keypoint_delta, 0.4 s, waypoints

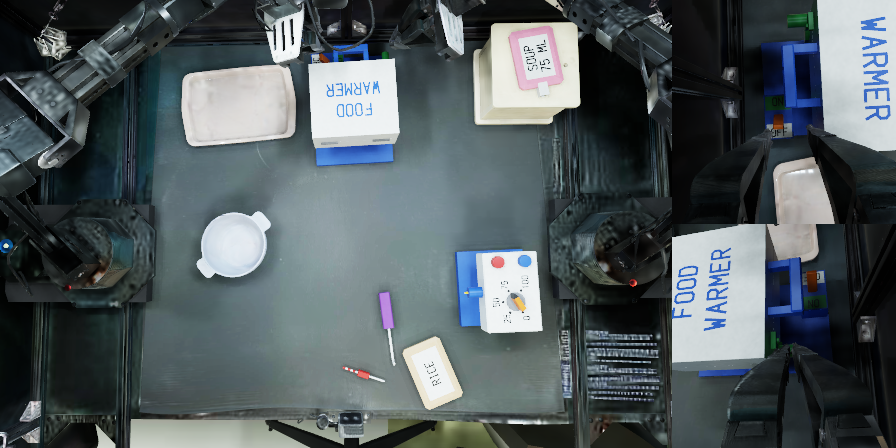R 81 719 356, -75 64 -17, -7 18 98, 0. L -48 708 356, 48 88 4, 5 1 -100, 25. Camera 871, -2 100 7, 100 2 0

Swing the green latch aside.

R482520499496497506497497506 L500500500500500505500500496
